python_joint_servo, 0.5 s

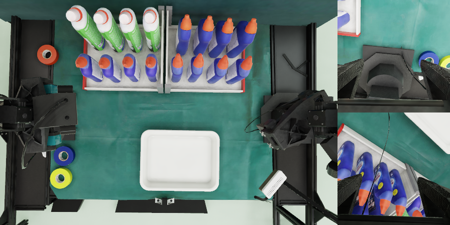R joints 0 -32 10 1 100 -126, -1 -254 338, -1 19 -98, -59 79 16, 66. L joints -1 -30 11 1 100 -7, -1 251 325, 0 -15 -99, -99 -10 2, 67. Camera -4 0 854, 3 -2 -100, 1 -100 2
right.servo_j([-0.004, -0.551, 0.181, 0.011, 1.742, -2.205])
right.gripper.move(0.066)
left.servo_j([-0.025, -0.527, 0.189, 0.009, 1.746, -0.121])
left.gripper.move(0.067)

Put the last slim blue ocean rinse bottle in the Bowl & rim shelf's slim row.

right.servo_j([-0.006, -0.536, 0.203, 0.009, 1.732, -2.198])
right.gripper.move(0.067)
